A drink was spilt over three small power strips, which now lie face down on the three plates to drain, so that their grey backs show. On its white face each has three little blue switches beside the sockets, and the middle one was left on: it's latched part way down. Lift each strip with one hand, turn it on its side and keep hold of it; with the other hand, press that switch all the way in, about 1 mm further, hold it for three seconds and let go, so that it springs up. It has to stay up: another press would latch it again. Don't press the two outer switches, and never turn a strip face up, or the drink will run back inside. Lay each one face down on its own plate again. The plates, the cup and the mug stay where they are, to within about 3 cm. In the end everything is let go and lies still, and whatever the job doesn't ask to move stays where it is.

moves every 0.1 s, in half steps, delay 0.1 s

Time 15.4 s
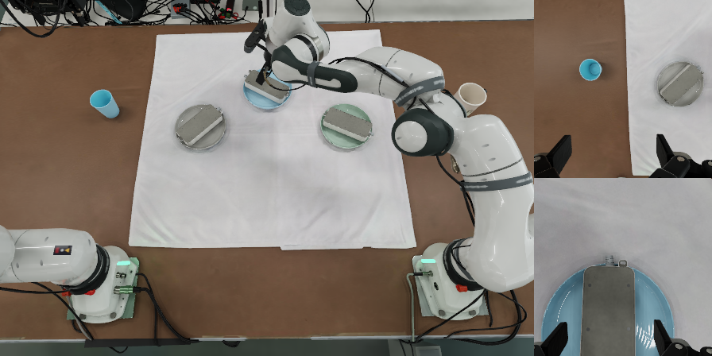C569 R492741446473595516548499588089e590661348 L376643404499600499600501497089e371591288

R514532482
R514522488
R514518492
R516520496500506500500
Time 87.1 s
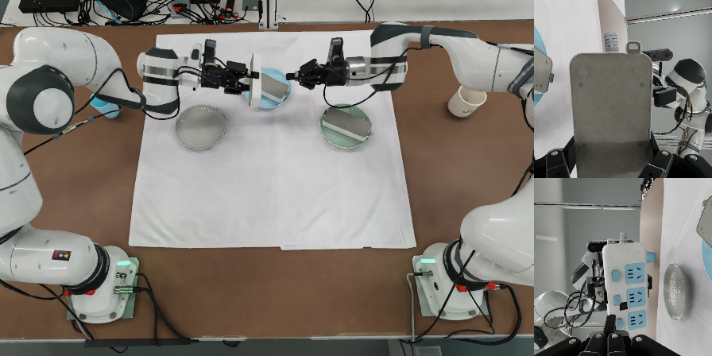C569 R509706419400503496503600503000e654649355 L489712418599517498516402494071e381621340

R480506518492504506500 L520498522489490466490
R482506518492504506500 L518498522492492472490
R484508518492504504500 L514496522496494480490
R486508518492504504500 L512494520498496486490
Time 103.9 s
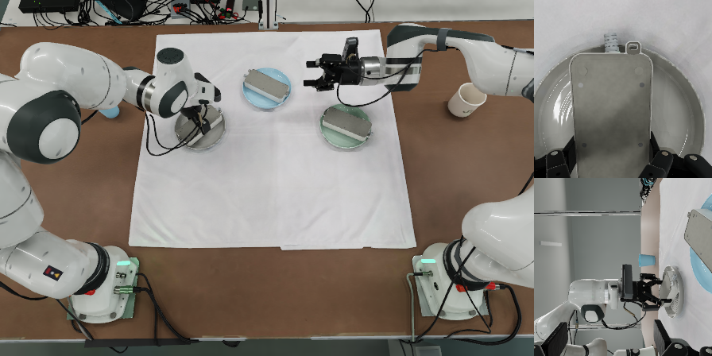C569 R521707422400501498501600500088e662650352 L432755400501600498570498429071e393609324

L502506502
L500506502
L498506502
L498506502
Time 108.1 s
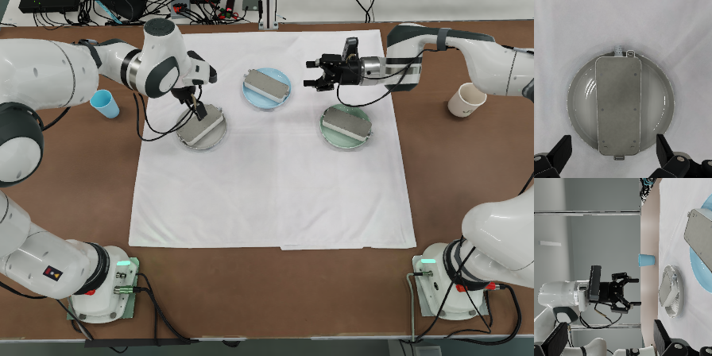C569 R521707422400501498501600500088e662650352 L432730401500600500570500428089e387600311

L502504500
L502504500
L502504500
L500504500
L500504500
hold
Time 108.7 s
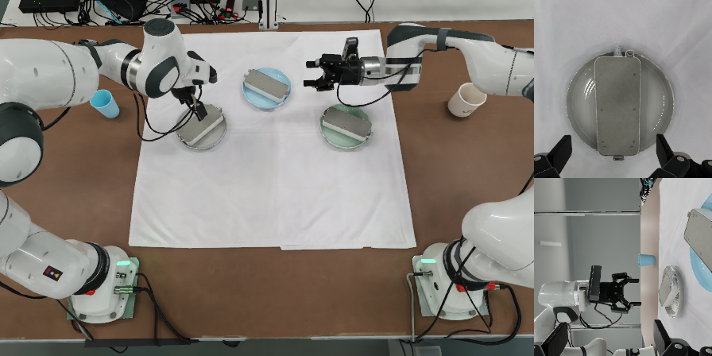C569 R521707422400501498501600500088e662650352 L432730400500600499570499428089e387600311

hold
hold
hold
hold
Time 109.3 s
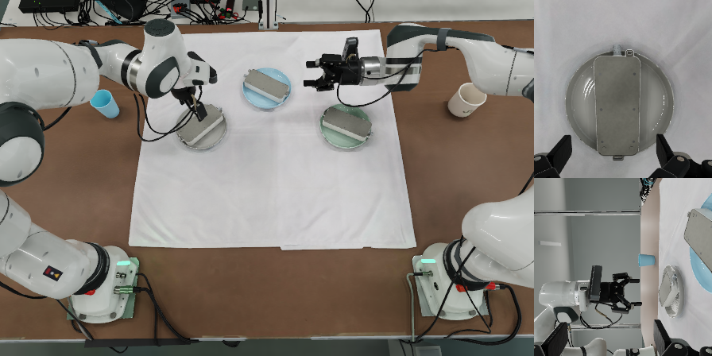C569 R521707422400501498501600500088e662650352 L432731400500600499570499428089e387600311

done
